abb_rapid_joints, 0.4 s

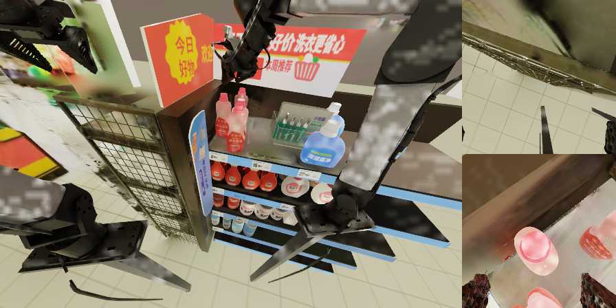R joints 34 104 108 -52 2 2, 405 -42 261, 56 34 -76, 52 -86 0, 61. L joints 11 78 99 -85 5 10, 275 354 303, 46 1 -89, 0 -100 -1, 94. Camera -126 27 367, 75 -13 -65, -12 -99 6
T_ROB_R: MoveAbsJ [34.0,104.1,107.6,-52.4,2.0,1.6], vmax, fine, tool0;
T_ROB_R: g_MoveTo 61.4;
T_ROB_L: MoveAbsJ [11.2,77.5,99.2,-84.5,4.9,10.2], vmax, fine, tool0;
T_ROB_L: g_MoveTo 94.0;

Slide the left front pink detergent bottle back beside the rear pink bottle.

T_ROB_R: MoveAbsJ [34.1,101.1,105.7,-54.0,2.2,1.7], vmax, fine, tool0;
T_ROB_R: g_MoveTo 61.5;
